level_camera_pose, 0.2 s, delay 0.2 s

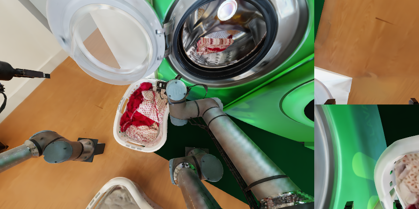R 67 583 367, 3 80 60, -61 49 -62, 52. L -619 397 322, 6 89 46, -100 1 10, 87. Camera 806, -5 93 36, 100 5 0
R517646342503580560439549438052 L345599330506589546400501510087

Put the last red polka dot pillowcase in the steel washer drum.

R487671323493597524418508443052
